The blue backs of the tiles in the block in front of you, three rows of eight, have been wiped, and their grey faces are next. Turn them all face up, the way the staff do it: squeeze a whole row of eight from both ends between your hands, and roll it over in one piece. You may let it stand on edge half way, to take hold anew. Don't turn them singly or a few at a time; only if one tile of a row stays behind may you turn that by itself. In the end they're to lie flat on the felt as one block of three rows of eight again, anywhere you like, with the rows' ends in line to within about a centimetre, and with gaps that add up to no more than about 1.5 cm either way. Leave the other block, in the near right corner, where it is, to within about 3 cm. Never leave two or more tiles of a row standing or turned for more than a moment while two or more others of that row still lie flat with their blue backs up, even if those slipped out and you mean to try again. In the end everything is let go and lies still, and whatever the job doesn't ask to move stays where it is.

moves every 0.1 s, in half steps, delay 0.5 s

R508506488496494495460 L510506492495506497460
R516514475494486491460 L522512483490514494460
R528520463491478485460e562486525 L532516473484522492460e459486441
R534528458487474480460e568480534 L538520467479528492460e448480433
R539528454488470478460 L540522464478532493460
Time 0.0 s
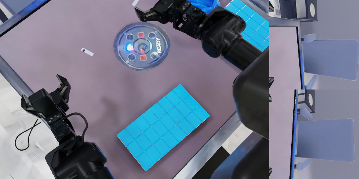C571 R500691401424523561563500578107e606663311 L423697325448525582584497554107e503664213

R540528449488470478460 L546524465479532489460
R542532446488470478460 L546526461479530489461
R543530444487470480472 L546522461479530492474
R543532444485472479488 L547526459478530490490
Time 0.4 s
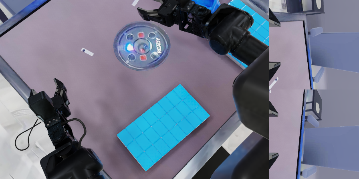C571 R504695395419535548551501586056e613661314 L429700320462537585591497542055e499662206

R543532444488472478500 L547526459478530490500
R543532444488470478500 L546524461479530489500
R543534444485470479500 L546522461479530489500
R541530448487472480500 L544522461479530492500
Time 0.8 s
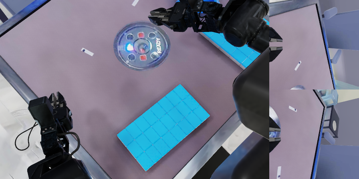C571 R512701384417550525532504595000e623656320 L439705313485552584598494521000e491658197

R538526451487472480500 L544522464479530492500
R538526451487470480500 L541522465479530489500
R536526454487470480500 L539522465479530489500
R537526457488472478500 L534522465478530490500
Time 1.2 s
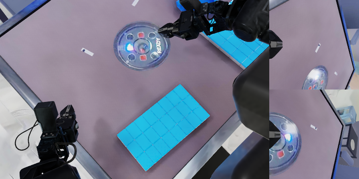C571 R521708372423564502512511599000e630651325 L449711304508565576599487501000e483653192

R535524460488472478500 L535520468479530492500
R531522463487470480500 L533518471479530492500
R530522467487470480500 L531518470478530490500
R528520471490472479500 L527516472478530490500
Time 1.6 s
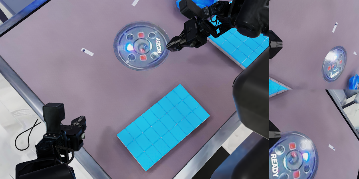C571 R528713360435573479493521597000e631646332 L458715296529573561596477482000e476649192

R526518471490472479500 L526516474478530490500
R523516472487472480500 L524514477479530492500
R520514477487472480500 L522512481480530490500
R508508488493484488500 L512506493489518495500
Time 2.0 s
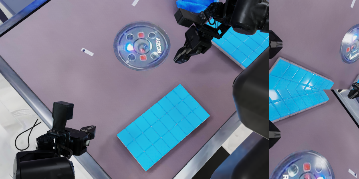C571 R535718351453578459477534591000e628643338 L467719290547578541587466466000e469645197

R504506490493482488500 L509506494489518495500
R512508484490478486500 L513508487484522492500
R505506489492482490500 L512506493487518494500
R504506493493484488500 L508504495489516495500
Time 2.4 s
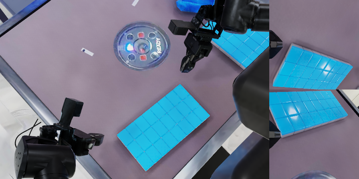C571 R541722345475579444465547581000e622642343 L472722284560579517575453454000e465644204

R505506492493482486500 L507504493487520494500
R504504490491482487500 L509504494487520494500
R505504492490478486500 L508504495484524492500
R507506493487472482500 L507504493480528490500
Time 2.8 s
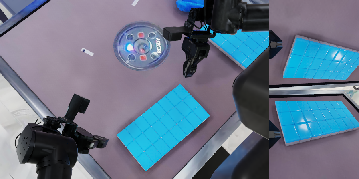C571 R543723342489577437459555573000e615641346 L474724282564577502567445450000e463643212

R502504494491476485500 L504504498485522493500
R497502498495484490500 L501504498489516495500
R497500501498492496500 L499502497494508498500e493486526
Re492492509 Le490488512
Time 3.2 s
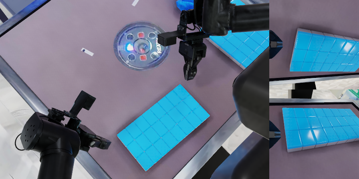C571 R546724340506572431456564563000e607642348 L476724279568572484555436447000e463643220

Re497492508 L494498498
R503500507
R502500504
hold
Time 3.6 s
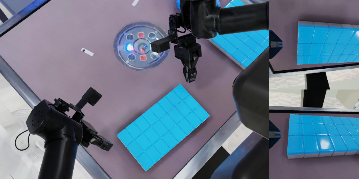C571 R546725338521567429454571554000e599642348 L478725279568567470546429446000e463642228

hold
hold
hold
R503522495 L510522504
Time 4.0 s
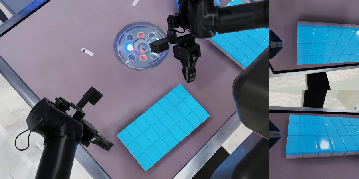C571 R546725338521567429454570554000e599641349 L477725279568567470546429446000e462641229

R504538490 L519538507
R506540487498502499500 L526542507
R504528490 L520530506
R503524492 L512524503e509500523
R500524493e484500499 L509524501e507498523
R502522494e484498499 L503520502
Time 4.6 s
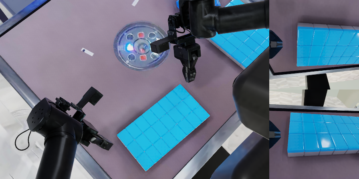C571 R547728338520568429453570554000e598642348 L478728280567568470547430446000e463642231

R502516501 L505516503
R498514499 L507514504
R498514496 L506516502
R498516496 L507516500
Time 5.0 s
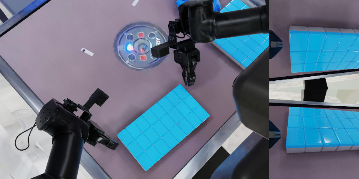C571 R547734337519567428454571554000e595644346 L481734280567567470546429446000e466644235

R500514496 L507516500
R500510496 L506510502
R500506496 L504506500
R500506496 L504506500
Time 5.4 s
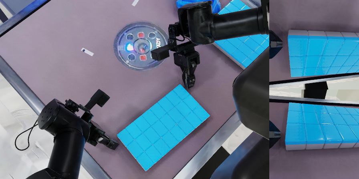C571 R547737337520567429454571554000e593644346 L482737281567567470546430446000e468644238

R500506496 L504506500
R500506496 L504506500
R500506496 L504506500
R500506496 L504506500
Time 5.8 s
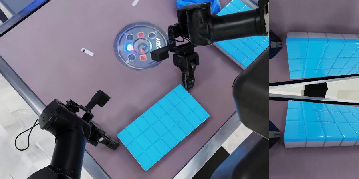C571 R547738337520567428454571554000e592644345 L482738281568567469546429447000e469645239

R500506496 L504506500
R496500495 L508500505
R493494493 L510492511500502500500
R485494486 L515492514
R483496486 L517496518504502498500
R477496483498500503500 L523496520505502496500
R474492478496498507500 L526494519504502493500
R468490475493498507500 L532492525505502492500
R462488471492498509500 L537490531508502491500
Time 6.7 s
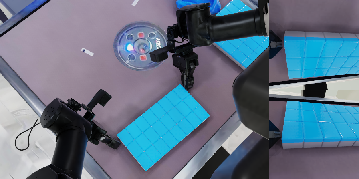C571 R546737336520567429455571554000e592644345 L483737282567567469546429447000e469645239

R458478476495498511500 L532478535509502494500e493490507
R455468481499496513500 L528468537512502496500e481484500
R456464479506496520500e526484522 L527464536521504501500
R460466477513496527500e547482523 L530466531528504508500
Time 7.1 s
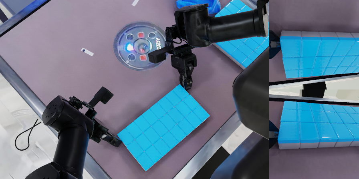C571 R545737335520567429455571554000e592644345 L484737283568567469545429446000e469644240

R468468472516494531500 L538468529533504512500
R469472466519494533500 L540472526536506514500
R473476461521494535500 L543474522537506512500
R473476457519494533500 L545476519537506512500
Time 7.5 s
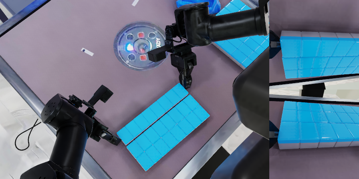C571 R543735337517572433453566558000e595643347 L482735285564572472549434443000e466642237

R473476457519494533500 L548476519536506514500
R474478455521494535500 L550476518536506514500
R475478453518494535500 L552478519536508514500
R475478451518494535500 L553478517536508514500
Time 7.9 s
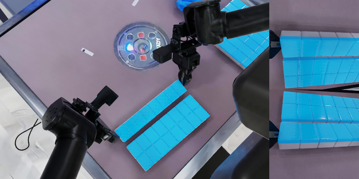C571 R542733338503586449442543570000e608639350 L481733287550586489559457432000e460640224

R472478451521494535500 L555478518537508512500
R472480447519492533500 L556480517536506511500
R472482447518492535500 L556482517537506512500
R470482447518494535500 L557482518537508512500
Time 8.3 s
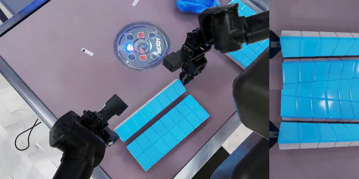C571 R542732339486594469437516576000e620637348 L481732287533594508564485425000e459639211

R472482444516494534500 L557484518535508513500
R473484445516492534500 L559484519535508513500
R472484444518492535500 L561486515536506511500
R471486441518494535500 L560488514536506511500
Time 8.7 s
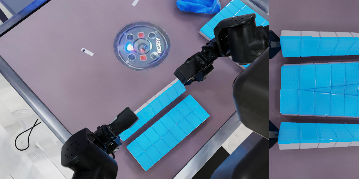C571 R542731339468594491437486576000e630635346 L481731288515594530564514425000e461638201

R473488442516494534500 L560490514536508511500
R472492444516494534500 L559492516537508512500
R470496443516494531500 L557498515533506512500e538526482
R470500443514494530500 L557502515531506510500
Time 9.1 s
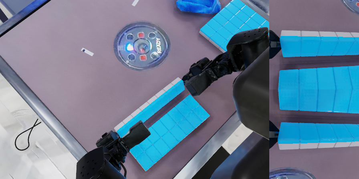C571 R541730340451586511442458570000e636635342 L481730288497587550559542431000e464639193

R477506454506494520500 L548506514521504501500
R483510460495494508500 L541512510507504493500
R486504477494496506500 L523504508503504495500
R491500487498498503500 L510498506502502497500
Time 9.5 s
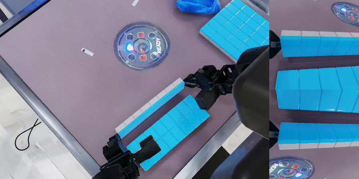C571 R542731339437572528451435558000e639637337 L481731288483572567548566442000e468641189

R493498493 L505498503
R498498499494500498500 L498500499496500495500
R503498502490500494500 L493500496493500493500
R502496508493500493500 L489498495493500493500
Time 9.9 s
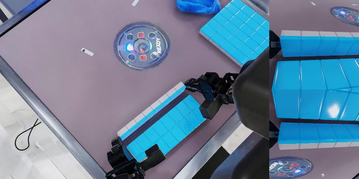C571 R543734338433568531454430554000e639639334 L482734286480567571545571446000e471643187

R503498514494500494500 L484500495492498495500
R504498512496502495500 L488500497493498496500
R502498508484502488500 L493498500484500488500
R499498502474500478500 L497500501474500478500
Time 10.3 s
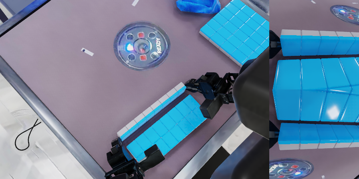C571 R543734338435570528452433557000e639639335 L482734286483570569548568444000e470642187

R491490511474500478500 L494492510475498477500
R491490511474500478500 L494492510475498477500
R491492511472500477500 L494492510473500476500
R491492511472500477500 L492492512473500476500
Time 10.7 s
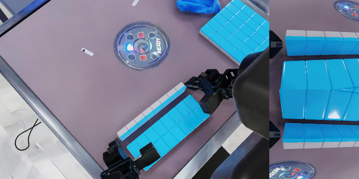C571 R546736338441577523448442563000e639637337 L481735283488578562552558437000e468640188

R490492512475500477500e473508513 L490494512474500478500
R489494510475500477500e467512510 L494496510473498476500
R488496507472502477500 L494496510473498476500
R489496510472502477500 L491498511472500477500
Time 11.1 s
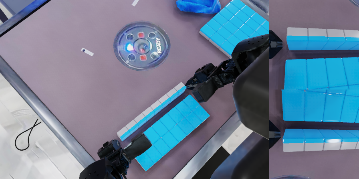C571 R546735338457590503439468572000e636635342 L481735283504590543561532427000e464639192

R488496511474502478500 L494498510472500477500
R489496510472500477500 L496498510473498476500
R491498506473500476500 L496498510473498476500
R488498507473500476500 L495500508472500477500
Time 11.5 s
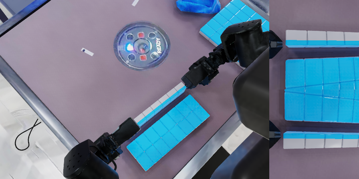C571 R546735338475595482435497576000e630636345 L481735283522595523564504423000e461639201

R488498504472500477500 L495500508472500477500
R490500505472502477500 L497500508471500474500
R491500504471502474500 L497500508471500474500
R491500504471500474500 L496502507472498477500
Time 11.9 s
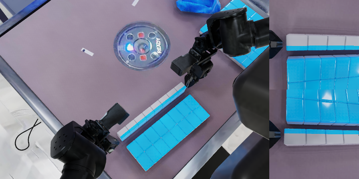C571 R547735338492592462437525574000e620638347 L481735283539592502562475426000e460640212

R488500504472500477500 L497502505472498477500
R491500504473500476500 L500502504470500476500
R492500502484500485500 L498502506483500486500
R490500501 L498502506
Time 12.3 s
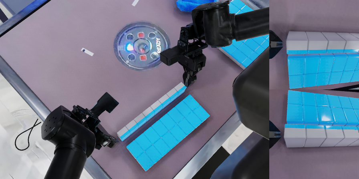C571 R547735338509581442445552565000e607641348 L481734283556581482554448434000e462641225

hold
hold
hold
R489498491 L511500512
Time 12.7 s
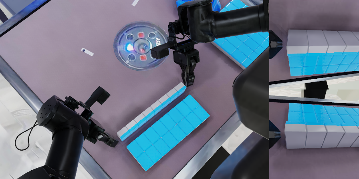C571 R546735338520567429455571554000e594643347 L481734283567567468545429446000e466642238

R480498483499500502500 L519498522501500498500
R476494478497498505500 L524494525503500495500
R475492479496498507500 L524494522504500493500
R471490474495498508500 L530492527507502493500
R466488468492498509500 L537488531507502493500
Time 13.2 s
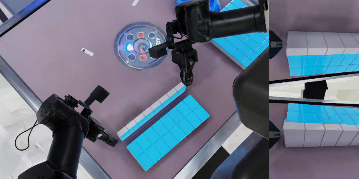C571 R545735338520567429455571554000e591643346 L481734284567567469546429446000e468642241

R466478471495498511500 L537478528509502494500
R468468472497496512500 L537468528512504496500
R467466470504496519500e533484519 L536466525521504501500e466484464
R467472470513496527500e549484520 L536470525529504507500e463482450
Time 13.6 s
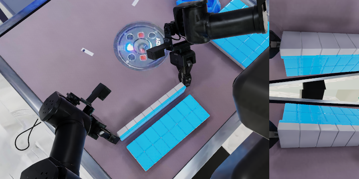C571 R544734337520567429455571554000e591643346 L482734286568567469545429446000e468642242

R470472465517494532500 L538472522533506512500
R473478464519494533500 L542478520536506514500
R474482459519494533500 L545480519536506514500
R473482457519494533500 L545480519536506514500
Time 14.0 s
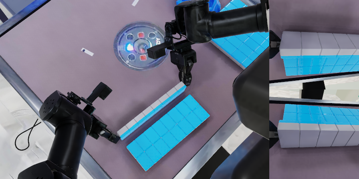C571 R543733338517572432453566559000e596642348 L482733286564572473550434444000e465641237

R473482457521494535500 L546480520536506514500
R474482455521494535500 L549482520537506512500
R474484452518494535500 L552484519537508512500
R472484451518492535500 L552484519536508514500
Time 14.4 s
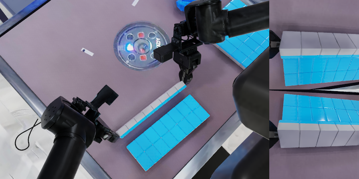C571 R542731338503586449443543570000e609638350 L482732287550586488559457432000e459638224

R472486451518492535500 L554484520536506514500
R469484449518492535500 L553486517537506512500
R470486447518494535500 L555486518537508512500
R471486446518494535500 L556486519536508514500
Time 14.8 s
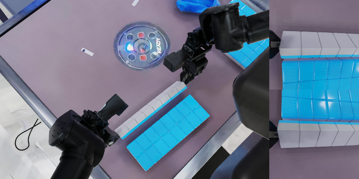C571 R542731339486594470437516576000e620637349 L482732287533594509564484425000e458638212

R471488446518492535500 L558488521537508512500
R470488443518492535500 L557490518536506511500
R470490443518492535500 L559492516536506511500
R470492443516494534500 L559492519537508512500
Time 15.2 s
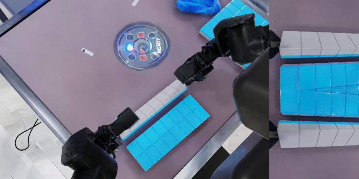C571 R542732339468594491437486576000e629635346 L481732287515594530564514425000e460638202

R467494448516494534500 L556494524536508514500
R461496454518494535500 L550496530535506513500
R460500455516494534500 L549500531534506510500
R461502456516494531500 L549502531534508510500
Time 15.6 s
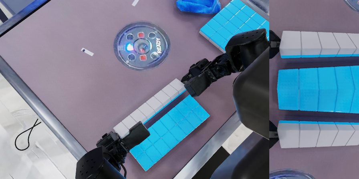C571 R541732340451587512442458570000e635636342 L481733288498587550559542431000e463639195

R472508458504494519500 L544506521519506503500
R482512462495494508500 L537510512508504495500e522518500
R487502480497496505500 L521502508505502496500e512510496
R495500492498500503500 L505500503501500498500
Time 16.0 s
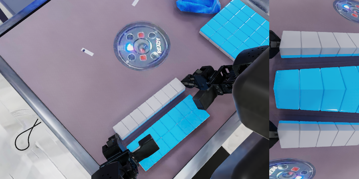C571 R540734341437572528452434558000e637639337 L480734289483572567549565442000e467642192

R505496503499500502500 L490496496
R515496514 L480496487500500500500
R534494491 L498494466
R545494470e531488484 L523492453
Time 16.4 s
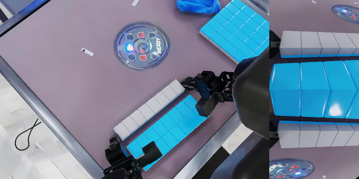C571 R541737341433568531454430554000e637641335 L480737289480567571546571446000e470644191

R543496451e530492479 L540496449
R528498471 L525500468
R521502478 L521504478
R518502479 L518504479
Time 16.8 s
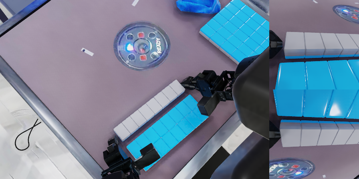C571 R543736342432567532455429554000e639640334 L478736286480567571545571446000e470643189

R521504475 L522506476
R517504477 L518506479
R514502483 L515504484
R511502486 L512504484
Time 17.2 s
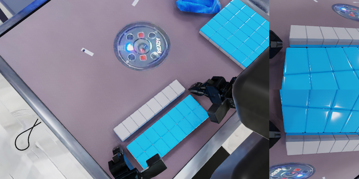C571 R549736335432567531455429554000e643638332 L483736279480567571546571446000e471641185

R510502485 L513502487
R511502486 L513502487
R510502485 L512502489
R506500490 L508502491
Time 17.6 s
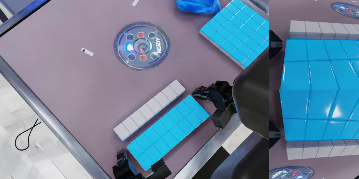C571 R552737331433567531455429554000e644638331 L487737276480567571546571446000e472641183

R502500494 L503502495
hold
hold
hold
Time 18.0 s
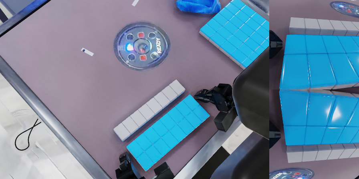C571 R554737329433567531455429554000e645638330 L489737274480567571546571446000e473641182

hold
R490498486 L513500506
R480496475 L526498514501500498500
R473492468495498504500 L536494521504502493500
R473490471494498506500 L535490520507504493500
R467486467492496509500 L542488524507506493500
R459484460491494511500 L549484531506506490500
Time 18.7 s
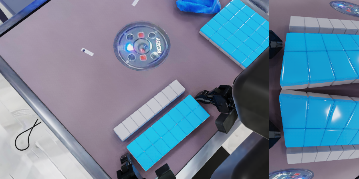C571 R554737328433567532455429554000e645638330 L489737273480567571545571446000e473641182

R458472466489494510500 L544474535506506487500
R455462471487494506500 L541462540504506486500
R453456470478496500500 L539456539497506479500
R452456472472496496500 L539456539489506472500
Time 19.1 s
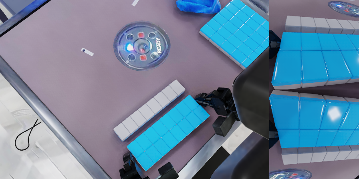C571 R553737326433567532455429554000e644639329 L492737274480567572545571446000e474642183

R449458472467494493500 L538458541486506470500
R450460475466492490500 L539460544484506466500
R451460473464492489500 L539462544484506466500
R450460470464494489500 L537462543483508468500
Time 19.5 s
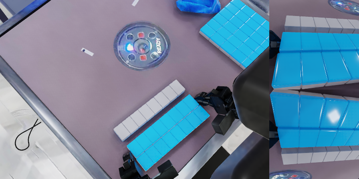C571 R553736326437573528451435558000e644638331 L492736275483572567548565441000e472641184

R450462470464494489500 L539464539483508468500
R452464472466494490500 L536464540483508468500
R453468473466494490500 L539466539483506468500
R453470473464494489500 L535470539482506469500
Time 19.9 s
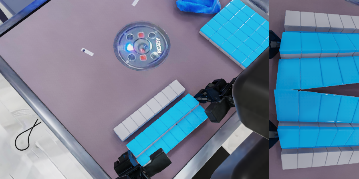C571 R552734327451587511441458569000e642635336 L491734275498586550559542431000e467638186

R452472474465494487500 L536474537480508468500
R454474475465494487500 L533476538480506468500
R454476475465494487500 L531478537480506468500
R456478476465494487500 L532478535480506468500
